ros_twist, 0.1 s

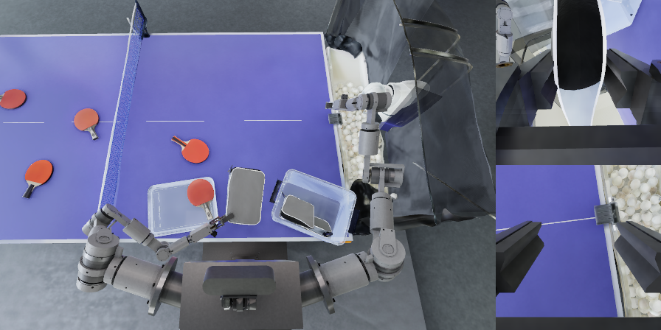R 746 -478 348, 49 -7 -87, -13 -99 0, 61. L 223 64 228, 51 -86 -8, 24 23 -94, 34. Camera 43 -22 1448, 34 0 -94, -1 -100 0

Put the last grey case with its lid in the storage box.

right_twist: {linear: {x: 0.000, y: 0.000, z: 0.000}, angular: {x: 0.00, y: 0.00, z: 0.00}}
right_gripper: {position: 0.060}
left_twist: {linear: {x: 0.127, y: -0.194, z: 0.153}, angular: {x: 0.58, y: -1.28, z: -0.57}}
left_gripper: {position: 0.023}
